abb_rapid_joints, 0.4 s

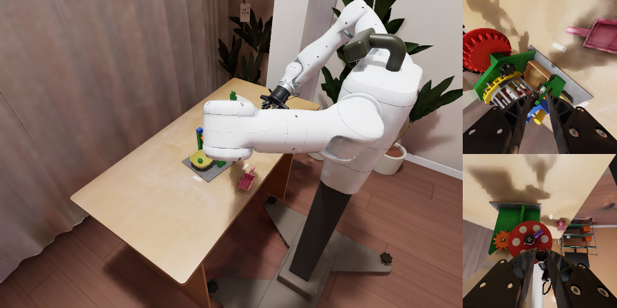R joints 27 -37 -73 -100 -104 28 -33, 379 -121 162, 14 85 -50, -99 16 1, 16. L joints -22 -40 48 -125 14 19 -26, 411 85 152, 49 -34 -80, -30 79 -52, 28. Camera -54 745 856, 41 -59 -69, -82 -57 0
T_ROB_R: MoveAbsJ [26.6,-36.6,-73.1,-100.0,-103.6,28.5,-32.8], vmax, fine, tool0;
T_ROB_R: g_MoveTo 15.7;
T_ROB_L: MoveAbsJ [-21.8,-40.4,48.1,-125.0,14.2,18.9,-26.3], vmax, fine, tool0;
T_ROB_L: g_MoveTo 28.3;

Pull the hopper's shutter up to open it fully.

T_ROB_R: MoveAbsJ [26.7,-37.2,-72.2,-98.4,-102.1,28.1,-34.2], vmax, fine, tool0;
T_ROB_R: g_MoveTo 0.0;
T_ROB_L: g_MoveTo 29.2;
